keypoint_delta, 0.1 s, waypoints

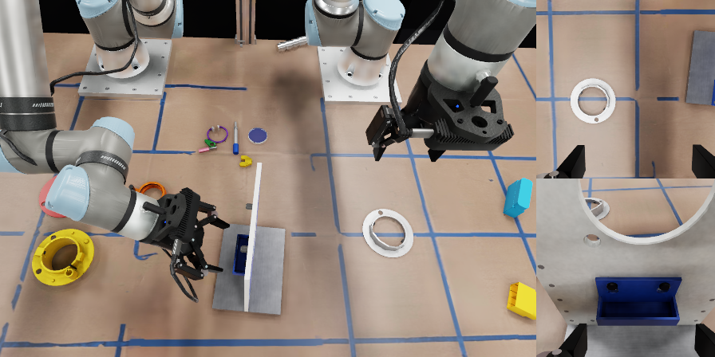R -48 689 221, 74 67 -7, -9 -1 -100, 88. L 247 460 306, 0 100 -7, -100 0 -2, 88. Camera 814, 5 87 49, 100 -6 0

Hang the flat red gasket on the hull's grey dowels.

R498497500501498501500498501
